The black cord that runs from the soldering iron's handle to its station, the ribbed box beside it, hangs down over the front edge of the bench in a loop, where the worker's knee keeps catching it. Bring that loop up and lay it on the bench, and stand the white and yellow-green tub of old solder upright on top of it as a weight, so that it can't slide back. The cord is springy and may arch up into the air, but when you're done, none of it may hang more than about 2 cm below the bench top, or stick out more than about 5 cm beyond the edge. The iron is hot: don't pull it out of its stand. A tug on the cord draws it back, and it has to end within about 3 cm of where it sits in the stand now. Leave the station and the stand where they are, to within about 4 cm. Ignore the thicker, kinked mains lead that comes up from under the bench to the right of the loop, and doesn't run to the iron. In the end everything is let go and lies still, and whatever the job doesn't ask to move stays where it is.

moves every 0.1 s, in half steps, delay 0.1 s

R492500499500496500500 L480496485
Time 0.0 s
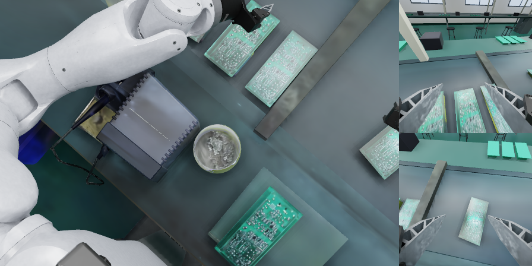C580 R604701296530583547583501445082e575654187 L530701361563559551564498423083e416677299

R485500497498492501500 L461492470500504500500
R481502495496490501500 L445492460e427470494
R479502493496488501500e513470490 L439492459501504502500e418458496
R476498496498488501500e514464489 L436492459502506503500
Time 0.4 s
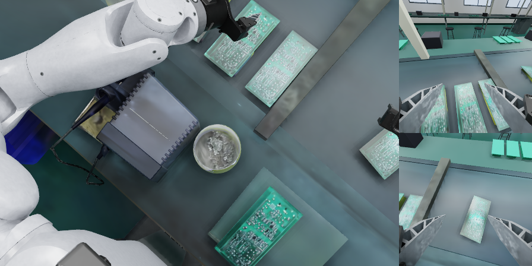C580 R599702296525584548587502451082e576652186 L521700354564559549562498422083e408674298

R495494494499494498500 L459494474
R490494497499494498494 L459496474501504502500
R480498498497490500494 L447492465
R475498497498488501500e508472494 L436494459501506502500
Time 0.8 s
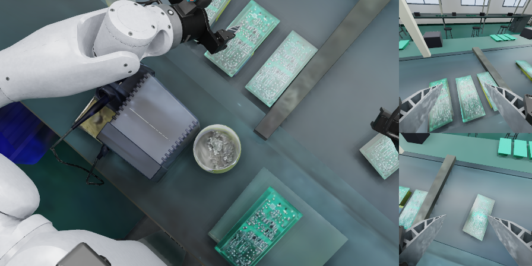C580 R595702295522585548590501457077e577648185 L511698347566558548559499420083e394665295

R488500497500492500500e511468494 L460498473e451448493
R493496495499494498500 L456500474e453444492
R486494496497492500500 L445496467501504502500
R475498497497488500500 L437498456500506503500
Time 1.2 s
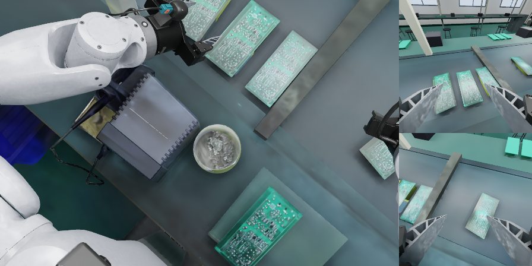C580 R593702294519585548592501461077e578645184 L503696342567558546557499418083e384656292

R483498498497492500500 L458504472
R485500497498492501494e507472499 L456504474500502503500
R480498498498490501494e509468498 L445498467500504500500
R481496495496490498500 L434502458498504501500
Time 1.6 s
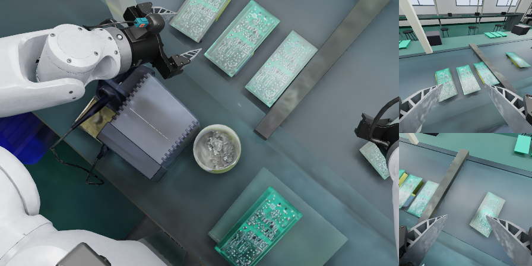C580 R588702294515586548595502468072e579642184 L493696335568558544554500416083e376650282

R487494500499494498500 L454504475
R482498499500492500500 L453504479
R476500499497490500500e506476501 L443500474500504500500
R473500496496488501500e505472503 L430502469
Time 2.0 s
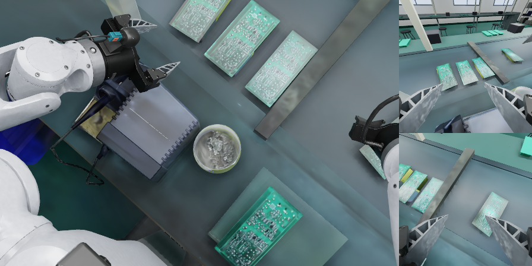C580 R584702294512587548596501473072e579640184 L483696329570558542551500414083e370648267

R488494497499492498500 L451504483
R488494497499494498494 L448504490500500500500e496492427
R478500497497490500494 L438500490502506499500e502494412
R470500498497488500500e504478505 L419502495
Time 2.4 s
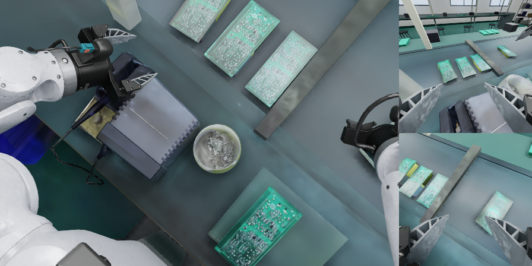C580 R580702293509588547598501480067e580636185 L473696325571558539548500412083e368644252

R480500501498492501500e505472506 L446502502
R483496501499492498500 L446504502500500500500e512506444
R478494502499490498500 L436500497502504499500e517512435
R467498501497488500500 L420500505502500499500
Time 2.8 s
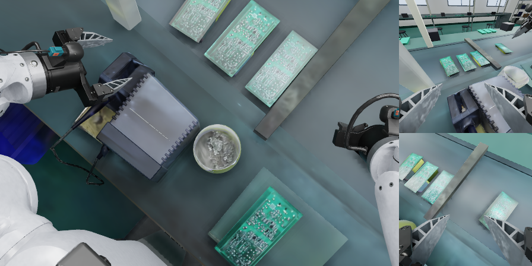C580 R576702293506589546599501486066e581633186 L461696324572558538547500411083e370643239

R480498501497492500500 L447502504
R477500500497492500494e503474510 L444504501500500500500e519518459
R472500500497490500494e504468512 L437502494e527526450
R469496499496488498500 L420500502503498498500
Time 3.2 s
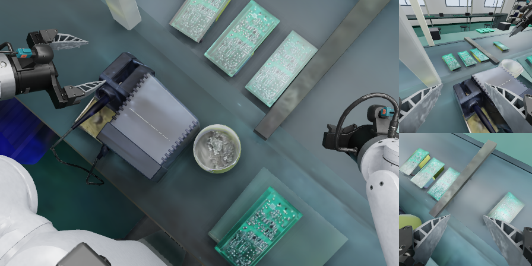C580 R570702292503590544600500493061e581631187 L448696323574557536544499410083e373644229

R481494502499492498500 L450500501
R477498500498492501500 L450504491e524520466
R472500500497490500500e502476512 L443502476e532528454
R466500499496486498500e501470517 L429500478503498498500
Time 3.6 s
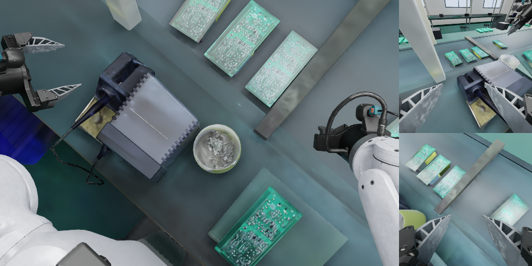C580 R566702292500590543600501498061e581629189 L438697320574557536544500410083e377646223

R480496501499490498500 L454502488
R480496503499492498495 L455512479500496500494e529520469
R472500500497490500495 L451516465500498500494e539526459
R463500499496488498500e499474521 L442520462500494497500
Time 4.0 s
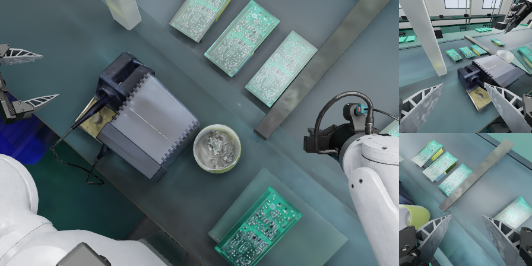C580 R561702292498591541600500505057e581625191 L429699314575556536543500410077e382648216

R477500500497492500500e499468518 L464512477
R478498502499492498500 L464520475500494500494
R474500503498490497500 L459528464500496500494e533516471
R464502500496488498500 L447538453e538518470
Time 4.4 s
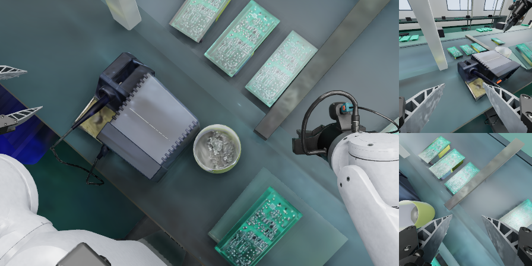C580 R555703292496592539599500512056e581621195 L420704306574556537545500411072e387649210

R476500501497492500500e496474521 L469520476
R476502501497492500495e495468522 L472526474502494499495
R473502501498490497495 L467536465502496499495
R463502501496488498500 L458548454
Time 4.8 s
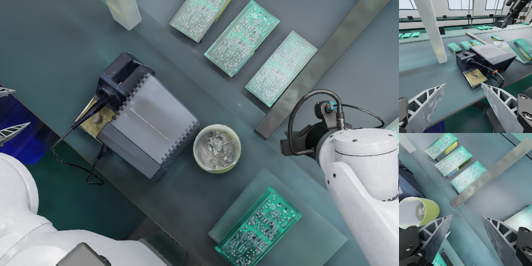C580 R550703292494593536598500517052e580618199 L413710300574555539547500412067e392651206

R474502500497492500500 L475530471
R476502501499490498500e493474523 L482536474500496500494
R470504501497490500500e491468527 L482548468502496499494
R464502500496488498500 L478560459499494498500
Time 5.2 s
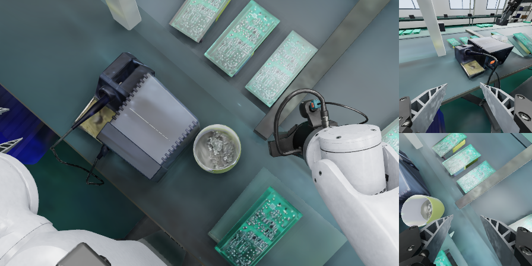C580 R544704292492594534597500524052e579615203 L408719293573555541549501413062e394652205

R476500501499492498500 L486536476e500494497
R474504500499492498495 L501540482499496498495e497496500
R470506501496490498495e488476530 L508558478500498500495
R462508500496488498500e484472538 L513572474
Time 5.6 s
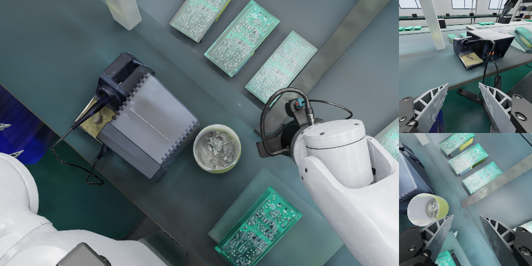C580 R538705292490594532596500529048e578612207 L408729289572555542550501414057e396653204

R478502502498492497500 L509544485
R476502501497492500500 L510542487
R470504501496490498500 L512558486
R464506503496488498500e485482535 L518570481e504522512
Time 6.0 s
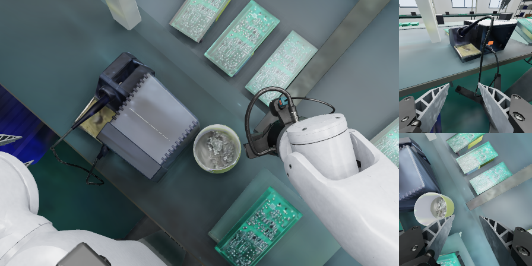C580 R534706292489595529594500534048e576609212 L410738286572555542550501414057e397657205

R476504501499492498500e486478527 L511544488e496510508
R478504502498492497500 L512546486499498498495
R472506500496490498500 L513558484500498500495
R466506502496490498500 L519566482
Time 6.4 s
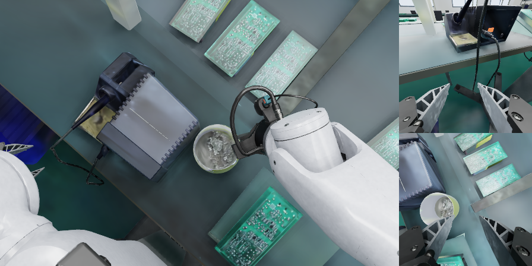C580 R528707292488596527592500540048e574607217 L412749283572555543551500414053e398661207

R476504501499494498500 L513544490
R480504501499494498494e485482522 L511536494
R480504501497494500494e482480522 L509536493
R483502501499494498500 L511534494
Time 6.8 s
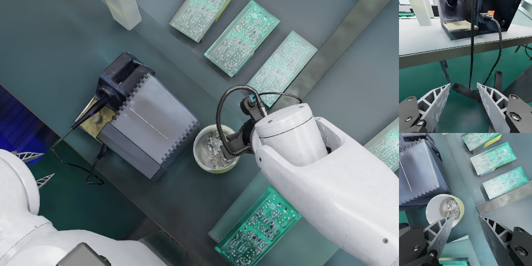C580 R524708292488596524590500544043e571606221 L414757281572555543552500414052e400665209

R487502503499496498500 L509526495
R490502500 L508522497
R491502502499496498500 L505518496
R491502502e487486513 L503514498
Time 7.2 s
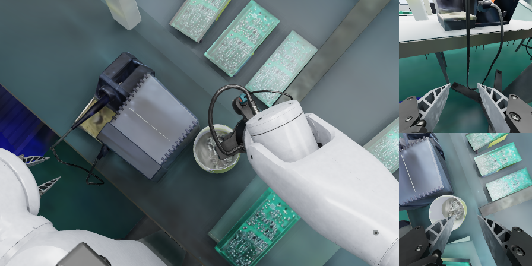C580 R522708292488596524589500546042e569604223 L416762279572555543552500414052e401668211

R491502502e487484513 L504514499
R496500501 L504514499
R494500499500498500500 L506512498
R496500501 L503510498
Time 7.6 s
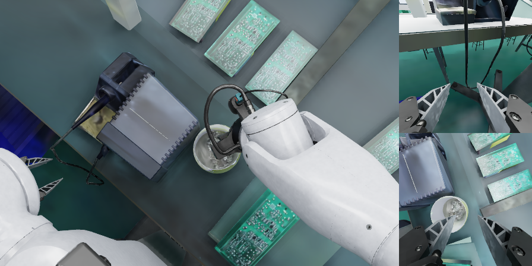C580 R520708292488596523588500547042e568603225 L416764279572555543552500414052e402669212

L502506499
Re494492505
Re494492505
hold
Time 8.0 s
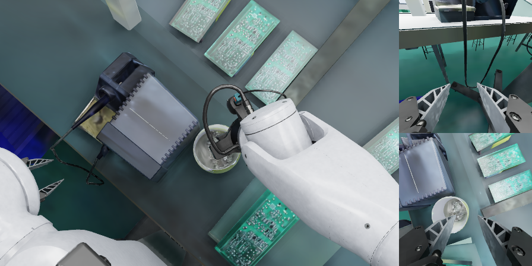C580 R520708292488596523588500547042e568602226 L416765279572555543552500414052e402670212

hold
hold
R498520501 L508506504
R498538501 L515514509
R498560497 L523520513
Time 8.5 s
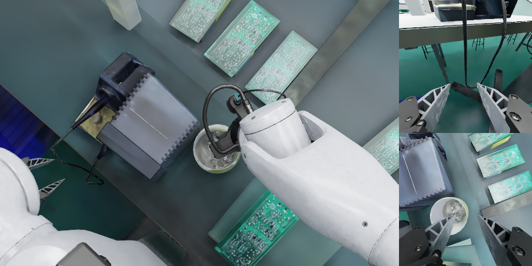C580 R520713293488596524588500547042e567605228 L418767280572555543551500414052e403671213

R496564498 L524522511
R496558498 L522518511
R496546498 L523520510
R496538498 L523522510
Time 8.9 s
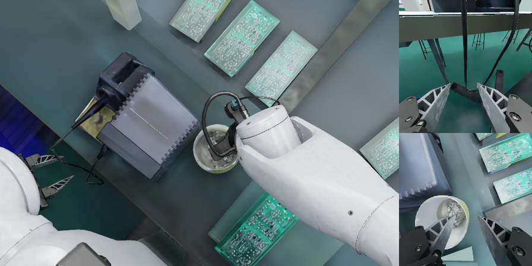C580 R519723293488596524588500547042e567611231 L423771282572555543551501414052e404674215

R496530498 L522520508
R499518498 L511510504
R500514500 L508508504
R498516501 L509510505
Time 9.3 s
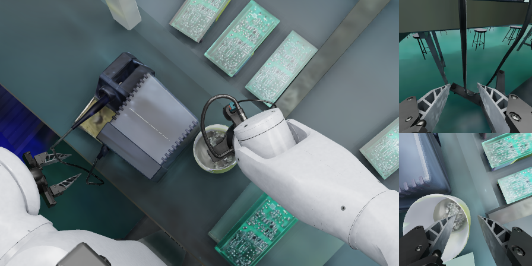C580 R519726293488596523588500547042e566613232 L425773283572554543552500414052e406676216

R497518500 L512510506
R499516498 L511510504
R499514498 L508510504
R499514498 L509510505
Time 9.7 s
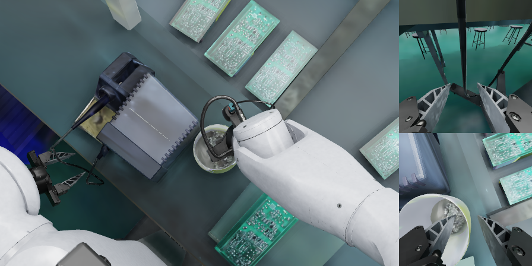C580 R519728293488596523588500547042e566615233 L427775284572554543552500414052e406677217

R499512498 L508508504
R500508500499498498460 L504504502500500500460
R500504500499498498460 L500500500500500500460
R499502498500500500472e505510496 L500500500500500500462
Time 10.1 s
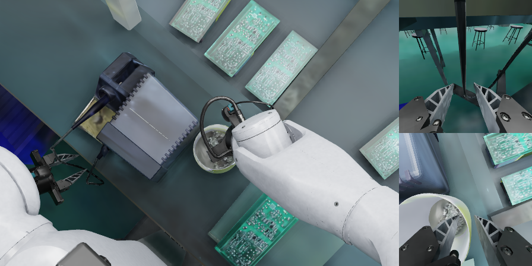C580 R519730294488597523588499548007e566616234 L428776284572554543552500414012e407678218

R500502497500500500491e506510495 L500500500500500500481
hold
hold
R498502497498500501495
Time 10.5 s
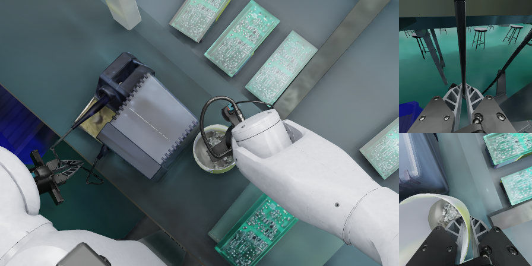C580 R519730294488597523588499548005e566617233 L428776284572554543552500414005e407678217

hold
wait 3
R499496498 L507494492495496494497
R499490498 L512488486487494487497
R499484498 L520482471479494481497
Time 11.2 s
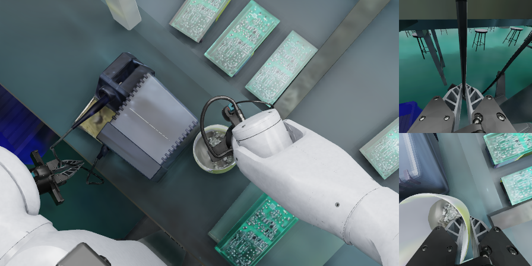C580 R519729293488597522588500548004e566616233 L430774283574552542554492416005e407677217

R500480500 L524476466476492476497
R502478503 L524472463474490474497
R504478505 L525472464474490474497
R504478505 L527470466474490477497
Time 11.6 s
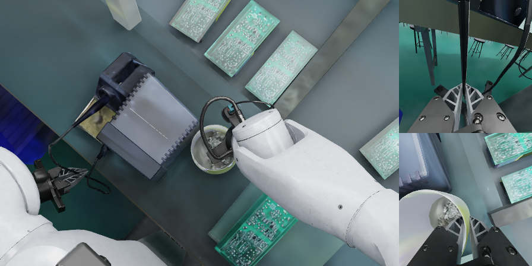C580 R519727292488597522588501548004e567614232 L434769277580546539556470423005e407675214

R502478503 L527468466474490477497
R502478503 L525464467471490477497e487474480
R502478503 L525462470471490477497e479470481
R504478502 L525460467471492480497
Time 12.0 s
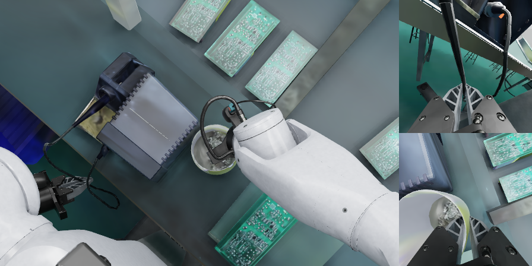C580 R519724292488597522588501548004e567612231 L439762271584540537554446436005e406671210

R504480502 L524458469469492481497
R506480501 L523454471469492481497
R504480499 L523454474469492481497e481462482
R503480498 L524454476469490481497e476460483
